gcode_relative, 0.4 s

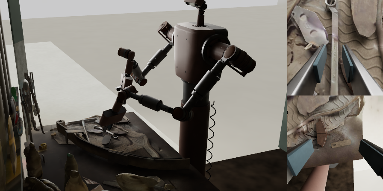R 395 -216 133, 21 -2 -98, -11 -99 0, 75. L 542 -53 32, 19 -49 -85, -94 -35 -1, 24. Camera 956 1670 880, -33 -88 -34, -94 35 0

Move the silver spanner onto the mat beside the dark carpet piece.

T1 G91 G1 X0.0 Y0.0 Z0.0 A0.0 B0.0 C0.0 S75.3
T2 G91 G1 X0.7 Y0.2 Z-5.0 A-0.3 B-0.2 C-0.2 S0.0
